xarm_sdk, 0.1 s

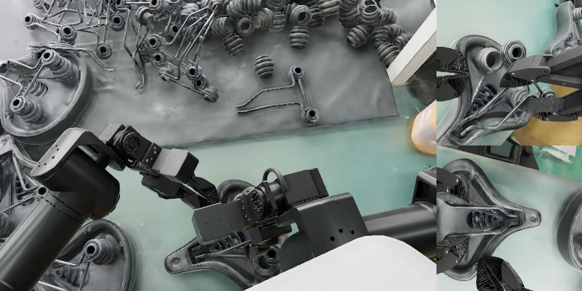R 242 -14 130, -7 23 -97, 98 18 -3, 48. L 312 29 97, -38 -59 -71, -84 55 -1, 0. Camera 164 41 908, 32 -4 -95, -14 -99 0
right.set_servo_cartesian([242.2, -13.8, 130.4, -178.2, -13.9, 100.1])
right.set_gripper_position(440)
left.set_servo_cartesian([311.6, 29.4, 96.7, -179.2, -44.9, -123.9])
left.set_gripper_position(0)

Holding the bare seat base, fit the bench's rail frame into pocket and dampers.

right.set_servo_cartesian([240.8, 0.2, 126.0, -176.5, -13.5, 99.2])
right.set_gripper_position(36)
left.set_servo_cartesian([310.5, 30.3, 95.1, -179.9, -44.7, -123.4])
left.set_gripper_position(3)
